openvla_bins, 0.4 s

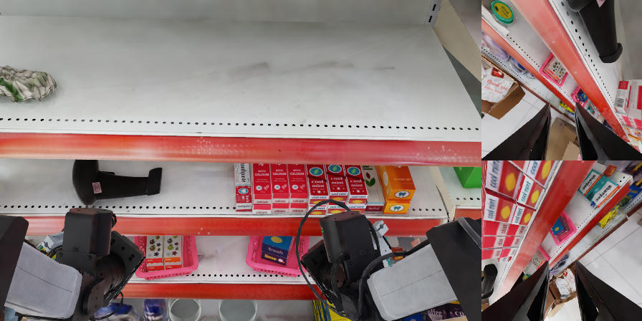R 138 176 814, -12 3 99, 58 81 4, 38. L -196 168 810, 9 1 100, 60 -80 -5, 37. Camera 956, 2 -69 -72

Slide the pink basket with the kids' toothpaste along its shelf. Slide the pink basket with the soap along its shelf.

99 166 193 136 137 194 74 144 166 194 137 118 61 74
